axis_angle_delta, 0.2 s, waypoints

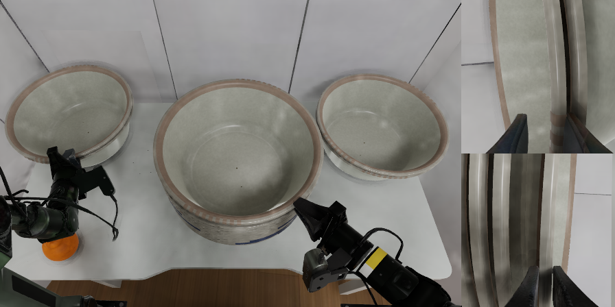R 194 -122 284, 74 64 -21, 16 13 98, 7. L 369 426 152, 89 32 -32, -30 -11 -95, 22. Camera -5 -2 804, 51 2 -86, 2 -100 -1

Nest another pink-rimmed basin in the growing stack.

right position: 0.0 -0.1 -0.2; rotation: -0.99 0.11 0.11 0.6; gripper: 0.0
left position: 0.0 0.0 0.0; rotation: 0.95 -0.01 -0.30 0.2; gripper: 2.1
